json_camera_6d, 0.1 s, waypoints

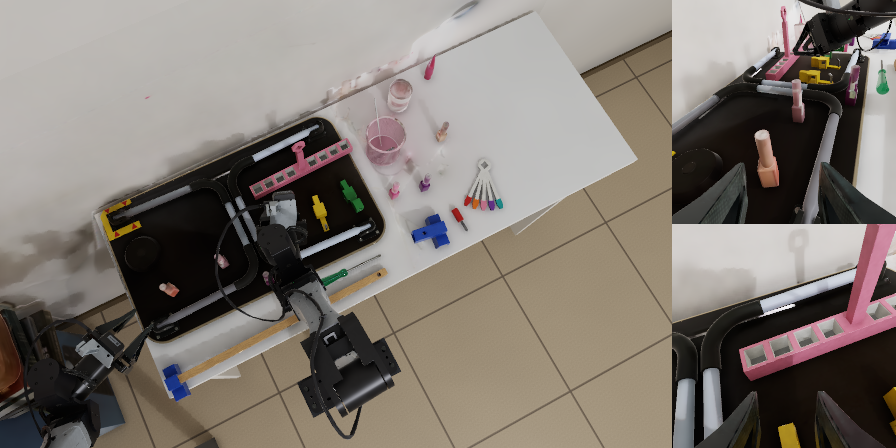R -128 -33 1210, -21 -70 69, 98 -14 17, 34. L -389 194 1111, 61 -70 38, 77 64 -7, 44. Camera 1249, 0 -26 -97
{"right": {"position": [-0.128, -0.033, 1.210], "rotation": [0.022, -0.705, -0.709, 0.977, -0.136, 0.166], "gripper": 0.034}, "left": {"position": [-0.389, 0.194, 1.111], "rotation": [0.194, -0.332, -0.923, 0.769, 0.635, -0.067], "gripper": 0.044}}

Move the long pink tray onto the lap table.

{"right": {"position": [-0.117, -0.068, 1.189], "rotation": [-0.028, -0.517, -0.855, 0.932, -0.322, 0.164], "gripper": 0.034}, "left": {"position": [-0.389, 0.194, 1.111], "rotation": [0.193, -0.331, -0.924, 0.769, 0.636, -0.066], "gripper": 0.044}}
